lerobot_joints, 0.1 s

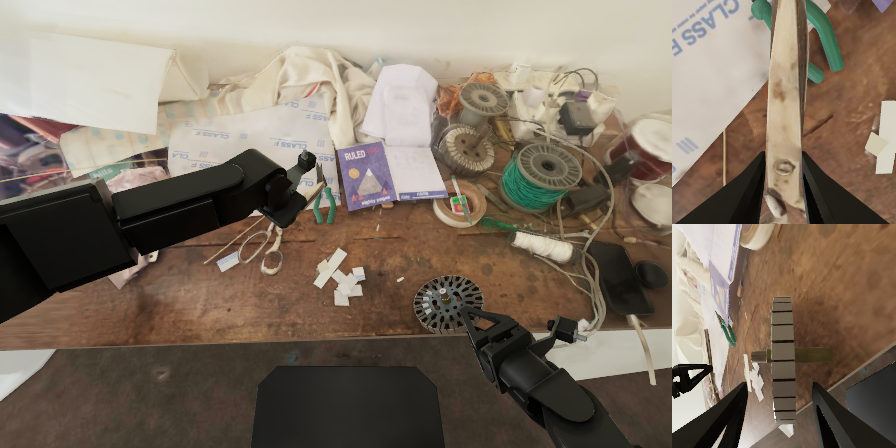R joints 39 15 3 -120 -80 -21 19, 324 -194 81, 76 32 -57, -44 -41 -80, 49. L joints 45 -33 -77 91 53 20 -68, 535 135 77, 17 -7 -98, -61 -79 -5, 27. Torso joints 11. Base. Camera 218 27 600, 49 1 -87, 1 -100 -1
{"right_j1.pos": 38.7, "right_j2.pos": 15.1, "right_j3.pos": 2.8, "right_j4.pos": -120.0, "right_j5.pos": -79.8, "right_j6.pos": -20.8, "right_j7.pos": 18.6, "right_grip.pos": 49, "left_j1.pos": 44.6, "left_j2.pos": -32.9, "left_j3.pos": -76.7, "left_j4.pos": 91.2, "left_j5.pos": 53.1, "left_j6.pos": 20.1, "left_j7.pos": -68.5, "left_grip.pos": 27, "t1.pos": 10.8, "forward.pos": 0.0, "left.pos": 0.0, "turn_left.pos": 0.0}

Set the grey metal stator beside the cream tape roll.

{"right_j1.pos": 38.0, "right_j2.pos": 15.1, "right_j3.pos": 3.1, "right_j4.pos": -119.3, "right_j5.pos": -79.7, "right_j6.pos": -20.9, "right_j7.pos": 18.6, "right_grip.pos": 50, "left_j1.pos": 46.1, "left_j2.pos": -33.6, "left_j3.pos": -76.3, "left_j4.pos": 87.9, "left_j5.pos": 54.2, "left_j6.pos": 15.9, "left_j7.pos": -67.3, "left_grip.pos": 22, "t1.pos": 10.8, "forward.pos": 0.0, "left.pos": 0.0, "turn_left.pos": 0.0}
